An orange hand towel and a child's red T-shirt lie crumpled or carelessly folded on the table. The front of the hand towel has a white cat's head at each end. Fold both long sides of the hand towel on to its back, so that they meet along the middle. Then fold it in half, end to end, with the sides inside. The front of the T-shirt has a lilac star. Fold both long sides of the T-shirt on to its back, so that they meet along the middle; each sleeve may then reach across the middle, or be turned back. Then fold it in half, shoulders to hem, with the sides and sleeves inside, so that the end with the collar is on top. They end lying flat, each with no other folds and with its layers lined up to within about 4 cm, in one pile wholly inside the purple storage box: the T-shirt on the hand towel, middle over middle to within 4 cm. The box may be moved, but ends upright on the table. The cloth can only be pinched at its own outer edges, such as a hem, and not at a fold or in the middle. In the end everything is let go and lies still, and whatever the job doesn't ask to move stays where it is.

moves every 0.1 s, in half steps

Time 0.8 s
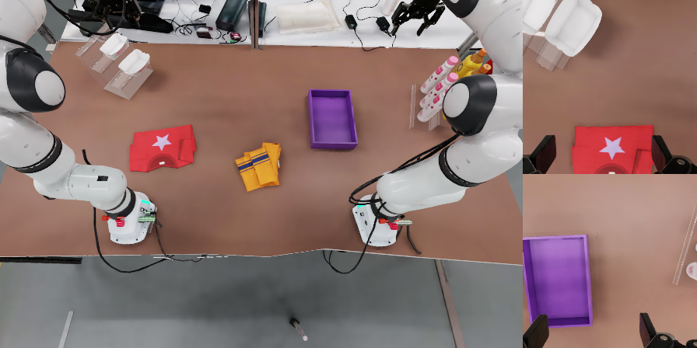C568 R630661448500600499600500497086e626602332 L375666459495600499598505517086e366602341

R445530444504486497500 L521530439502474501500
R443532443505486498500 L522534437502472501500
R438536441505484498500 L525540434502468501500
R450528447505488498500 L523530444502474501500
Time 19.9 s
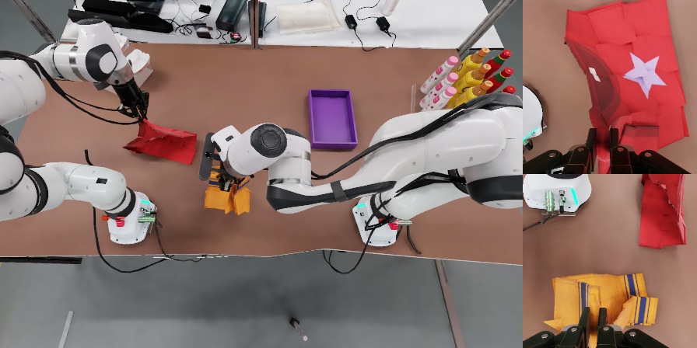C568 R468680321457589516512488599012e612601303 L382707391503597475558519579012e362599297

R511370418505530522490 L427380573491550491490
R507368417505530522490 L425384577488548492490
R502366419505528522490 L425388581485548495490
R500364422506528521490 L424388583482548496490
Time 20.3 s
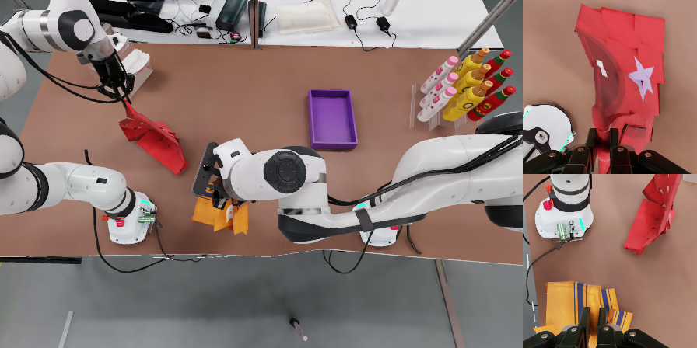C568 R467662305450584523526490596012e618602293 L373690398504595469578516561012e360598303

R498364426508528520490 L421388584482550496490
R495364433510530520490 L421386586483550498490
R491362436511530519490 L418384587483550498490
R490360442512528517490 L419380585484550501490
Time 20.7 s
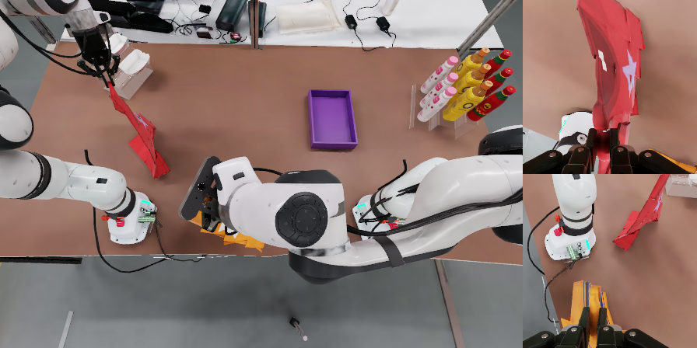C568 R466643291447579531539491591012e619603287 L364675407500592461592515536012e361597317

R490356446511526514490 L417378584483548503490
R490350453509524513490 L417376584485548504490
R488346456508522511490 L416374586484548506490
R489388477505516507490 L424380579488542507490
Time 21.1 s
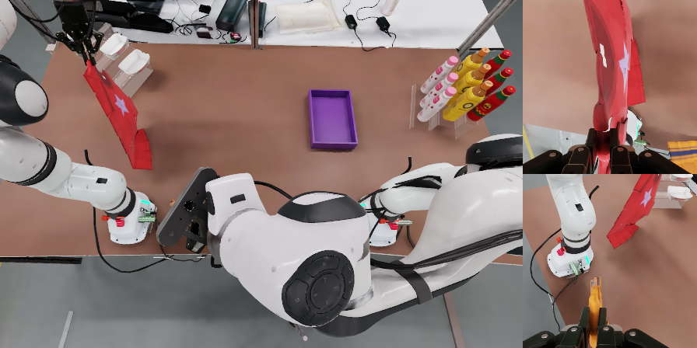C568 R466623281447575539549491586012e613605284 L354659416491589455599514509012e362599331

R489432495505510504490 L435386571490536506490
R491470509505506503490 L444396562492528507490
R492492512505504503490 L452416548496520509490
R494498508505502503490 L458424542497514510490
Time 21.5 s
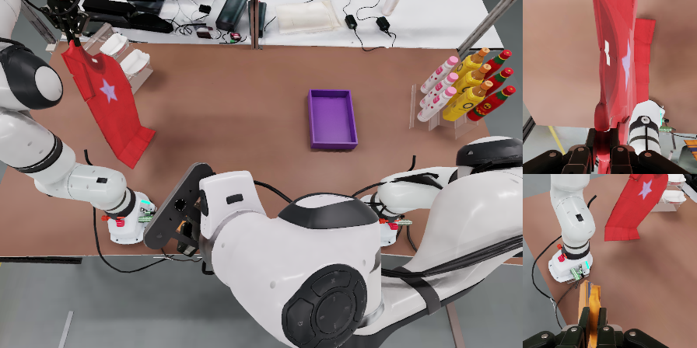C568 R465617280447575540551491585012e609606283 L348648422484587453599513492012e364602343

R495500506505502503490 L463430535500512509490
R495500506505502503490 L465434530500510509490
R495500506505502503490 L468438525500508509490
R495500506505502503490 L470444521500504509490
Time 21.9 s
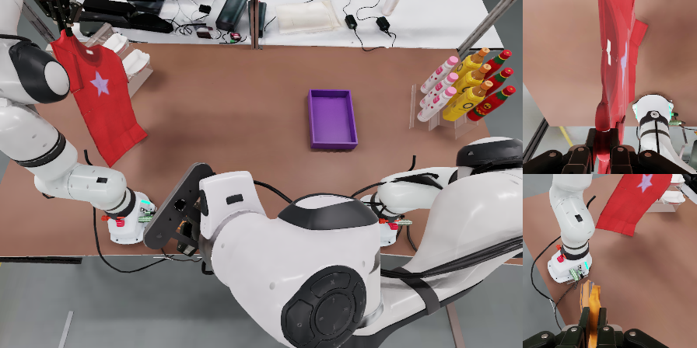C568 R465617280447575540552491585012e609606283 L346642425482587454598513485012e364604348

R496500505 L473452520502502510490
R495498502 L473458518502502510490
R496500503 L474460516502502510490
L475460515502502510490
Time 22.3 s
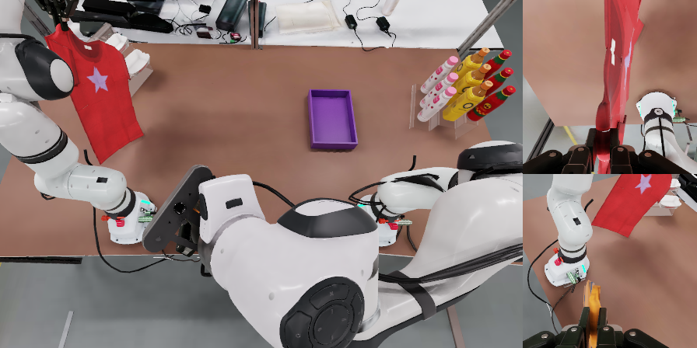C568 R465617281447573543553489584012e609607281 L345638427480586454598512482012e364606352

L475460515502502510490
L476464513502500510490
L479470512502498510490
L480476508502496510490
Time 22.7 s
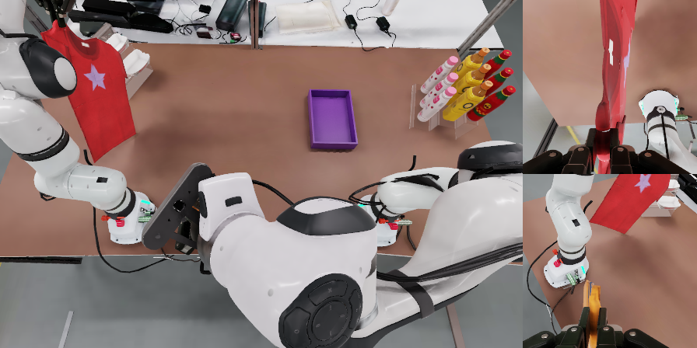C568 R464617282447573543553489584012e609607281 L344636427480586454597512480012e364607354

R502500496 L481478506504496511490
R503502495 L481478506504496511490
R503502495 L482478505504496511490
R503502495 L487480505503498508490
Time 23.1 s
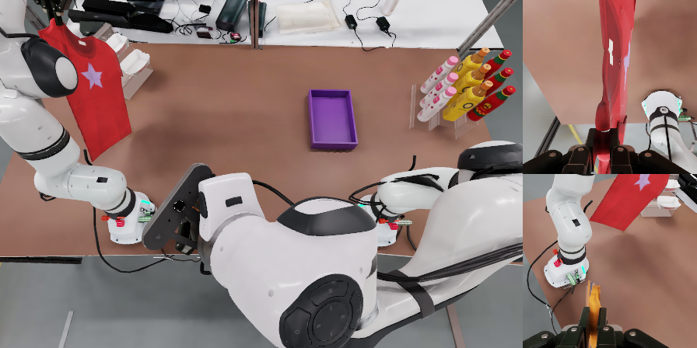C568 R465617281447573543553489584012e609607281 L342634428478586454597515481012e364608355

L492486503502498505490
L496494503
hold
hold
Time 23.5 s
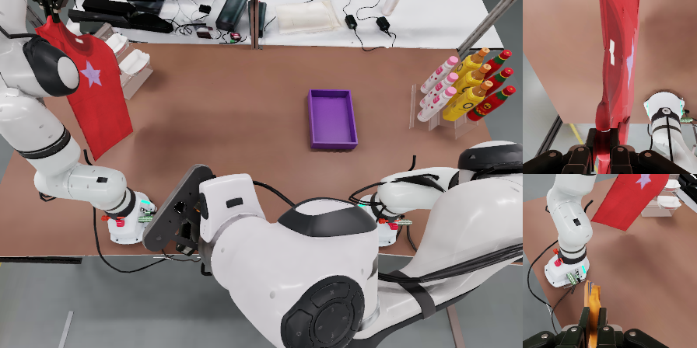C568 R465617281446573543553489584012e610607281 L341633428477586455597517482012e365609356

hold
hold
hold
hold
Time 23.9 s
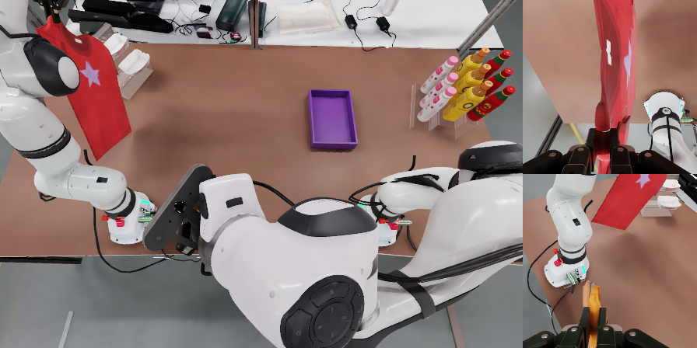C568 R465617281447573543553489584012e610607281 L342633429477586455597517482012e365609356

hold
hold
hold
hold
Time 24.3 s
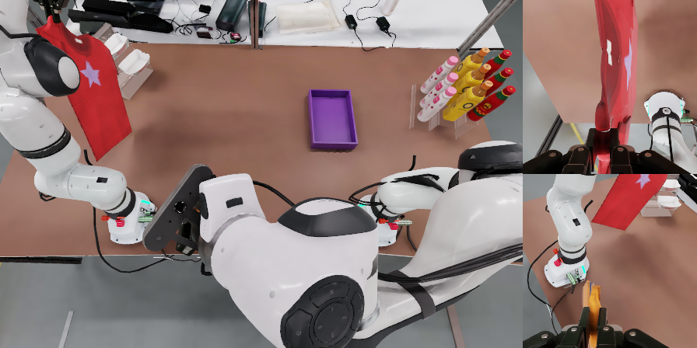C568 R465617281447573543553489584012e610607281 L342633429476586455597517482012e365609356

hold
hold
hold
hold
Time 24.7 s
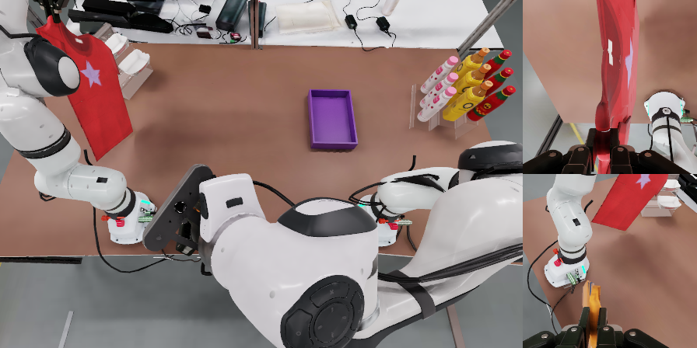C568 R465617281447573543553489584012e610607281 L342633429476586455597517482012e365609356

hold
hold
hold
hold
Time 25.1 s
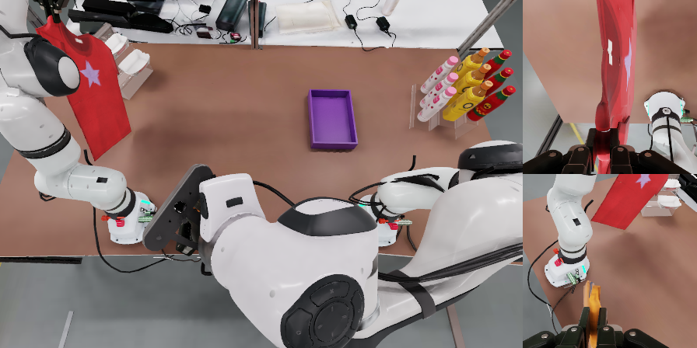C568 R465617281447573542553490584012e610607282 L342633429476586455597517482012e365609356

hold
hold
hold
hold
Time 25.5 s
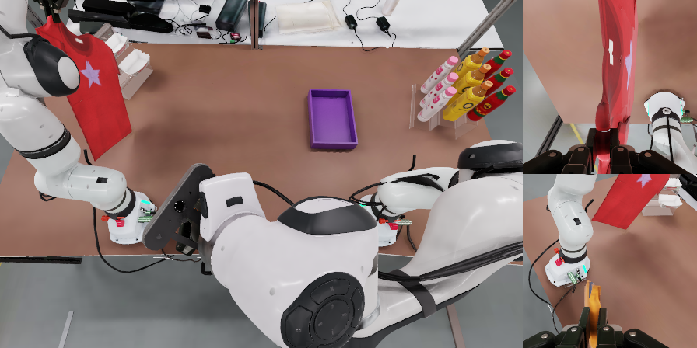C568 R465617281447573542553490585012e610607282 L342633428476586455597517482012e365609356

hold
hold
hold
hold
hold
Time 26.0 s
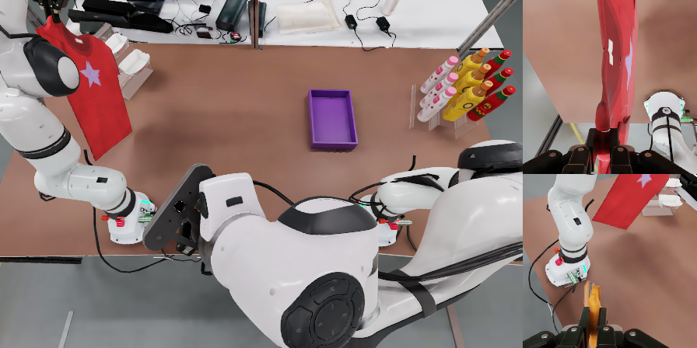C568 R465617281447573542552490585012e610607282 L342633428476586454597517482012e365609356

hold
hold
hold
hold
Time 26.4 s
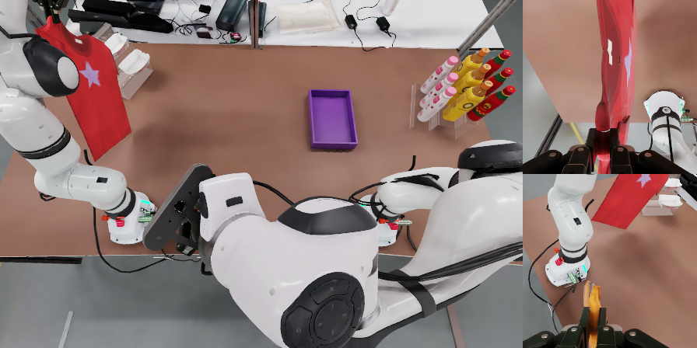C568 R465617281447573542552490585012e610607282 L342633428477586454597517482012e365608356

hold
hold
hold
hold
